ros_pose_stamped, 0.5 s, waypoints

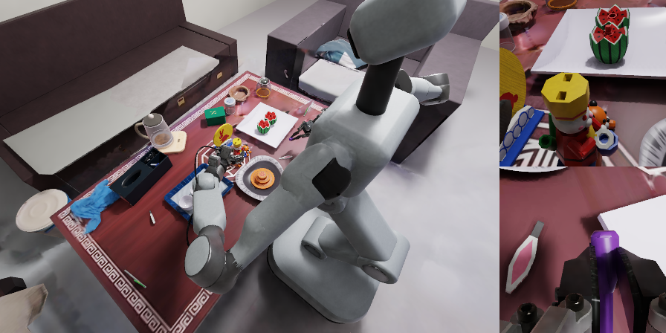R 295 -238 115, 49 60 -63, 87 -35 35, 15. L 435 75 218, 33 -88 -35, -94 -34 -4, 91. Camera -49 535 1035, 36 -43 -83, -76 -65 0
right_pose: {position: {x: 0.2946, y: -0.2376, z: 0.1146}, orientation: {x: -0.705, y: -0.564, z: -0.422, w: 0.089}}
right_gripper: {position: 0.0146}
left_pose: {position: {x: 0.4352, y: 0.0747, z: 0.2176}, orientation: {x: 0.664, y: -0.483, z: 0.476, w: 0.314}}
left_gripper: {position: 0.0910}

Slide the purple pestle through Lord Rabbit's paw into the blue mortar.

right_pose: {position: {x: 0.3804, y: -0.0572, z: 0.1535}, orientation: {x: -0.645, y: -0.489, z: -0.582, w: 0.081}}
right_gripper: {position: 0.0000}
left_pose: {position: {x: 0.4060, y: 0.0896, z: 0.1579}, orientation: {x: 0.650, y: -0.415, z: 0.544, w: 0.330}}
left_gripper: {position: 0.0966}
